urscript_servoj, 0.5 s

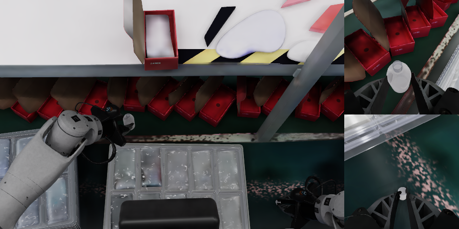R joints -139 -40 111 -98 4 5 53, 216 -360 17, 28 42 -86, 84 -54 0, 13. L joints 74 -46 -52 -96 -27 36 -23, 460 103 93, 45 -53 -72, -77 -64 -2, 33. Camera 1 13 1117, 42 -4 -90, -2 -100 4
servoj([-2.4202, -0.6974, 1.9298, -1.7136, 0.0622, 0.0814, 0.9291]) # right
rq_move(215) # right
servoj([1.2912, -0.8066, -0.9046, -1.6831, -0.4638, 0.6299, -0.4096]) # left
rq_move(151) # left

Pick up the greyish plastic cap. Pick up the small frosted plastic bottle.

servoj([-1.9352, -0.4453, 1.3138, -1.9584, -0.3039, 0.9922, 1.0535]) # right
rq_move(255) # right
servoj([1.3436, -0.7367, -0.9546, -1.8919, -0.4757, 0.7159, -0.3617]) # left
rq_move(255) # left
